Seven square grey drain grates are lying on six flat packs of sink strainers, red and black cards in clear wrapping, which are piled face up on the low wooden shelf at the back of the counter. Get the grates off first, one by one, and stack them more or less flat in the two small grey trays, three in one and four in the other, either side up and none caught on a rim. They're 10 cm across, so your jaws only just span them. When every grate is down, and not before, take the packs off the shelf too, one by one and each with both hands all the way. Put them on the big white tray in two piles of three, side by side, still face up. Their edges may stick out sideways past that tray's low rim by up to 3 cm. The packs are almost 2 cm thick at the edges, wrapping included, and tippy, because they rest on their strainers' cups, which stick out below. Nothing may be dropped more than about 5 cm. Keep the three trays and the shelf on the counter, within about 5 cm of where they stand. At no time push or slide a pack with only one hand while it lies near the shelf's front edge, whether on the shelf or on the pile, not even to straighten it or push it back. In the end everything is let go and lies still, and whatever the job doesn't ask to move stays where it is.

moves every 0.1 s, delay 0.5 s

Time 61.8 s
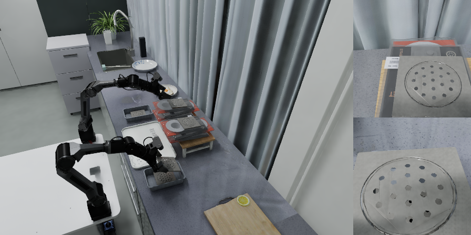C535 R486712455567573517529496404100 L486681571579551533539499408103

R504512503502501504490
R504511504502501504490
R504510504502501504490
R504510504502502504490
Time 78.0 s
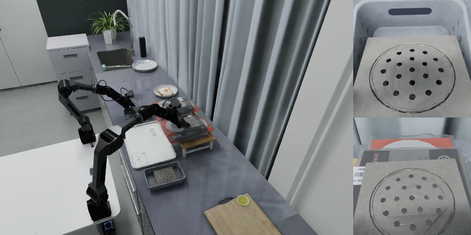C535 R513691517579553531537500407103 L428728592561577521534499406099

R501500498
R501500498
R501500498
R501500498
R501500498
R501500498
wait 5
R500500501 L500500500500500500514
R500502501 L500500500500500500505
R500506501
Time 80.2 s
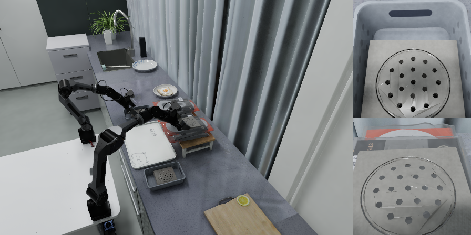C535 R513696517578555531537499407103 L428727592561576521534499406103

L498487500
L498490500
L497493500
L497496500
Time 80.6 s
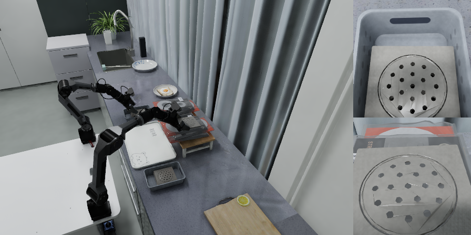C535 R513697517578554531537500407103 L429724592561576521534499406103

L498497500
L498496499
L498496499
L498497500
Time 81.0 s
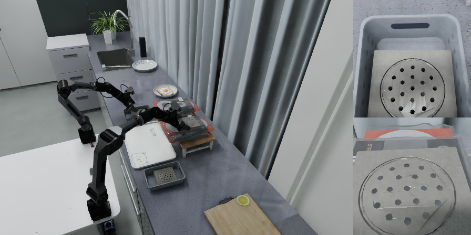C535 R514696517579553531537500407103 L429721592561576521534499406103

hold
hold
hold
hold
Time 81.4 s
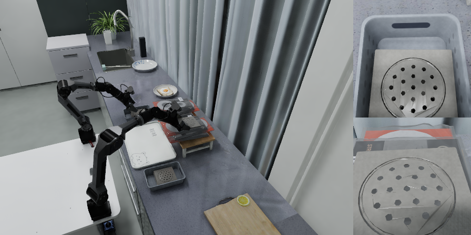C535 R514696517579553531537500407103 L428721592561577521534499406103

R500500500500500500483 L502493498500501498500
R500500500500500500483 L503487495499502497500
R500500500500500500487 L505475490498504493460
R500500500500500500487 L507466485496506491460
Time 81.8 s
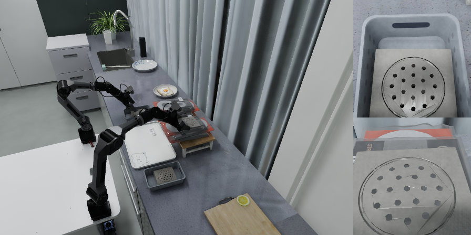C535 R514696517579553531537500407103 L428720592561577521534499406103

R500500500500500500487 L508464484496506490462
R500499500 L508462482496507490460
R499498500 L507462481496508490460
R499498500 L507460480496509489471
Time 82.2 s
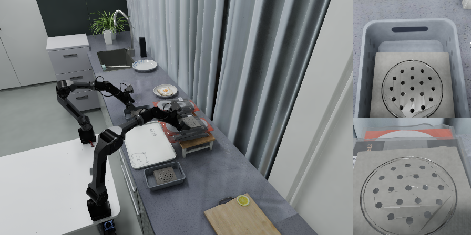C535 R514696517579553531537500407100 L428718592562575521533498406096

R499498500 L506473485496506492487
R499493499 L513475487496507494484
R498489498 L520473489494508496487
R497486498 L524471489494509496500
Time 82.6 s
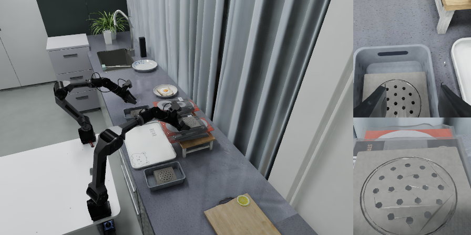C535 R514696517579553531537500407100 L431706587571569514526492404033

R497485491 L531475490493510499500
R498483485500500500490 L536479491492510501500
R499484480 L540481493491511502500
R500490483499500501490 L529488491492508501500
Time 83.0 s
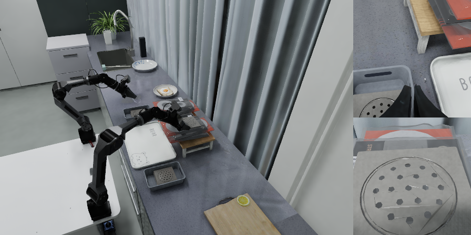C535 R514696517579554531537500407100 L434695584578562507518489402001

R499496475499500503490 L529490490492509501500
R498499466498500504490 L532490490492509500500
R498500458498500504490 L538489490492511500500
R497499456498499503490 L538494490493509500500
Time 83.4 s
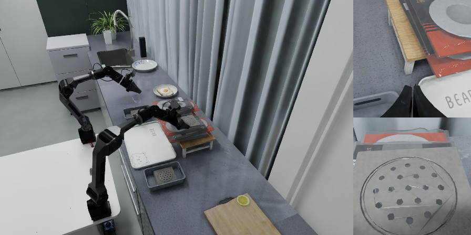C535 R513692514579554531537499407100 L444686583579562498509485402000

R494500458499499503490 L536498491494507499500
R493500460 L534500491495505499500
R496500476 L522497491495504498500
R495504478501499501490 L520497490496503498500
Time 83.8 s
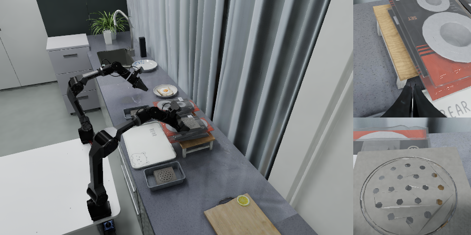C535 R512690504577556529536499407100 L455683584576564489502480402000

R492508475501499502490 L520497491496502498500
R490511470501499503490 L523497490497502497500
R488518472500500504490 L517496491497502497500
R487524476500501505490 L511493491497502497500
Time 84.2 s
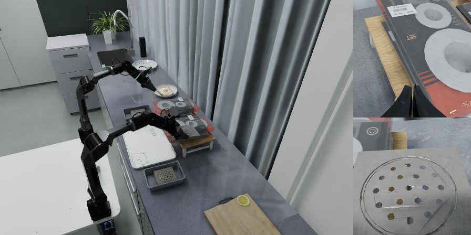C535 R510689488575560527536497407100 L467685586575565483498478403000

R486530479500502506490 L507489491497501496500
R485533480500502507490 L504486490498501496500
R485535481500502507490 L501485489498501496500
R484536482500502507490 L500484490498501495500
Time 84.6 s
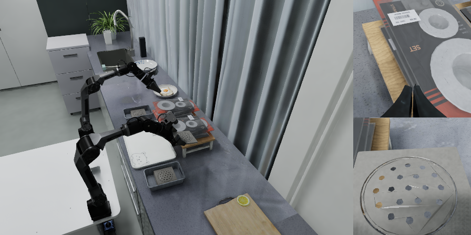C535 R506691477574562526535497407100 L474689586573565482497477403000

R491527490501502505490 L499484490498501495500
R491526492501502505490 L499485490498502495500
R491525492502502506490 L499485490497501495500
R491527491501502506490 L499486491498501496500
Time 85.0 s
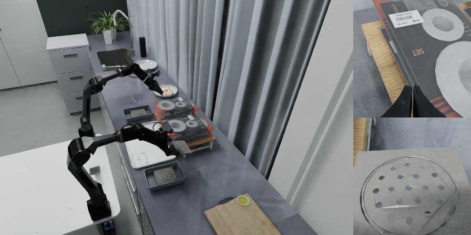C535 R499698467571567522533496406100 L477690587573566482497476403000

R492526492501502506490 L498489493498501497500
R494523495501502505490 L499494495
R499518499502501505490 L499498498
R500516500502501505490
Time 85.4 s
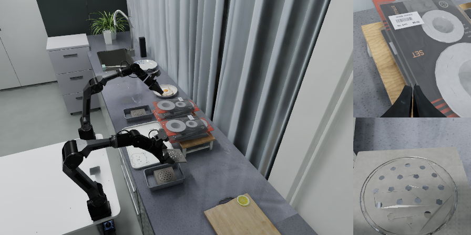C535 R493705461569570520532495405100 L477690586573565482497476403000

R500516501502501504490
R499517501502501504490
R499517501502501505490
R500517500501502505490
